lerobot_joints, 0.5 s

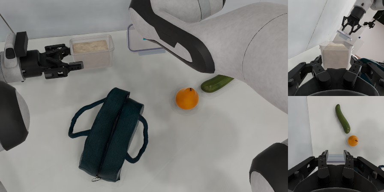R joints 18 11 -4 -113 -8 120 67, 566 -130 230, -3 -14 -99, -100 7 2, 43. L joints 3 40 15 -111 -84 81 76, 567 152 143, 7 -99 -8, -86 -10 50, 74. Camera 99 20 1017, 35 -4 -93, -11 -99 0
{"right_j1.pos": 18.4, "right_j2.pos": 11.1, "right_j3.pos": -4.0, "right_j4.pos": -112.7, "right_j5.pos": -7.8, "right_j6.pos": 120.0, "right_j7.pos": 67.4, "right_grip.pos": 50, "left_j1.pos": 2.6, "left_j2.pos": 40.2, "left_j3.pos": 14.7, "left_j4.pos": -110.7, "left_j5.pos": -83.8, "left_j6.pos": 80.9, "left_j7.pos": 76.5, "left_grip.pos": 87}

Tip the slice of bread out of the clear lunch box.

{"right_j1.pos": 19.9, "right_j2.pos": 28.8, "right_j3.pos": -4.9, "right_j4.pos": -114.8, "right_j5.pos": -14.5, "right_j6.pos": 139.6, "right_j7.pos": 70.9, "right_grip.pos": 3, "left_j1.pos": 2.2, "left_j2.pos": 41.7, "left_j3.pos": 16.3, "left_j4.pos": -110.5, "left_j5.pos": -80.9, "left_j6.pos": 83.2, "left_j7.pos": 38.1, "left_grip.pos": 40}
